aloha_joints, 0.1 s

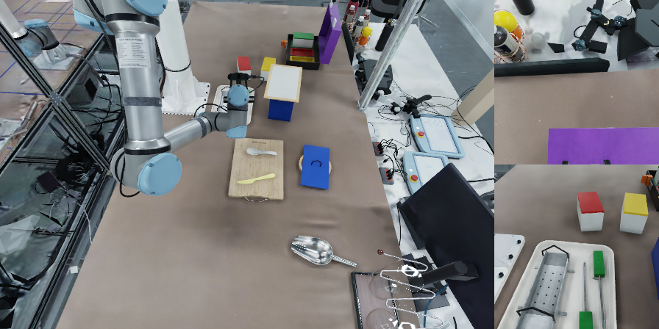R joints 34 -84 104 -20 127 -4, 323 -197 176, -7 70 -71, 100 9 -1, 45. L joints -82 -132 -58 -106 -132 -20, 828 599 305, 21 -2 -98, -6 -100 0, 35. Camera 419 -1121 994, -3 57 -82, 100 7 1
[-1.437, -2.303, -1.010, -1.849, -2.308, -0.356, 0.40, 0.597, -1.466, 1.810, -0.347, 2.216, -0.071, 0.51]

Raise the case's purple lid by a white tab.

[-1.440, -2.327, -0.972, -1.830, -2.317, -0.332, 0.00, 0.597, -1.466, 1.810, -0.347, 2.216, -0.071, 0.51]
